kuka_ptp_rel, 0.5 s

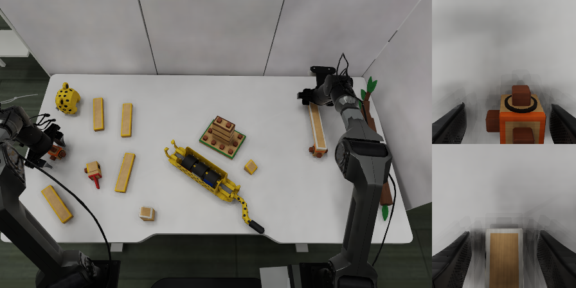R joints -5 147 -121 -2 47 -1, 585 -351 20, 40 -2 -92, -4 -100 1, 57. L joints 29 124 -83 -1 52 -42, 354 506 19, 0 0 -100, 95 -31 0, 70. Camera 4 -2 856, 43 -1 -90, 2 -100 2

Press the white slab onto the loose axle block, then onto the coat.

R: PTP_REL {A1 -0.12, A2 0.06, A3 -0.14, A4 0.23, A5 0.09, A6 0.27}
R: GRIP(14.5)
L: PTP_REL {A1 -0.02, A2 0.38, A3 -0.73, A4 -0.02, A5 0.25, A6 -0.48}
L: GRIP(29.4)
